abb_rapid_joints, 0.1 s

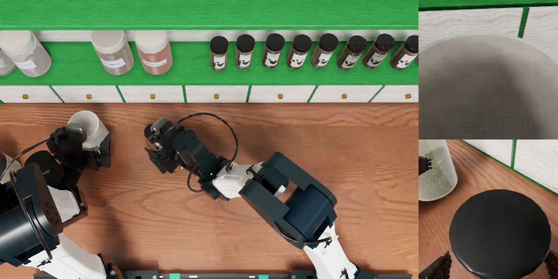R joints 50 126 62 39 -3 2, 356 170 48, 55 70 -45, 79 -62 1, 71. L joints 28 108 21 63 37 13, 368 341 68, 93 -17 -33, -18 -98 1, 102. Camera 31 32 906, 36 0 -93, 0 -100 0
T_ROB_R: MoveAbsJ [50.3,126.4,61.6,39.1,-3.0,1.6], vmax, fine, tool0;
T_ROB_R: g_MoveTo 71.3;
T_ROB_L: MoveAbsJ [27.5,108.0,21.3,62.6,37.2,13.3], vmax, fine, tool0;
T_ROB_L: g_MoveTo 102.2;

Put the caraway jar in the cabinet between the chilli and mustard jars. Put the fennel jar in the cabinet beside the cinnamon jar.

T_ROB_R: MoveAbsJ [50.5,127.7,64.0,38.0,-1.6,2.4], vmax, fine, tool0;
T_ROB_R: g_MoveTo 72.5;
T_ROB_L: MoveAbsJ [26.8,109.7,22.0,64.2,35.4,11.8], vmax, fine, tool0;
T_ROB_L: g_MoveTo 102.3;
